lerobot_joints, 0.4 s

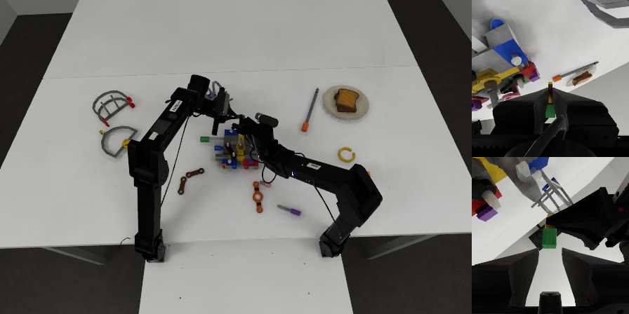R joints 39 96 57 23 21 45, 413 -24 140, 92 33 -23, -12 77 63, 29. L joints -19 124 112 -48 43 81, 444 11 112, 12 -77 -62, 88 -21 42, 5. Camera -170 9 908, 49 0 -87, -3 -100 -2
{"right_j1.pos": 39.3, "right_j2.pos": 95.7, "right_j3.pos": 57.5, "right_j4.pos": 23.1, "right_j5.pos": 21.0, "right_j6.pos": 44.8, "right_grip.pos": 33, "left_j1.pos": -18.5, "left_j2.pos": 124.1, "left_j3.pos": 112.2, "left_j4.pos": -47.8, "left_j5.pos": 43.4, "left_j6.pos": 80.9, "left_grip.pos": 6}

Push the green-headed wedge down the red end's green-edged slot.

{"right_j1.pos": 42.7, "right_j2.pos": 85.1, "right_j3.pos": 49.8, "right_j4.pos": 19.2, "right_j5.pos": 24.0, "right_j6.pos": 45.5, "right_grip.pos": 34, "left_j1.pos": -18.5, "left_j2.pos": 124.1, "left_j3.pos": 112.2, "left_j4.pos": -47.8, "left_j5.pos": 43.7, "left_j6.pos": 80.9, "left_grip.pos": 0}
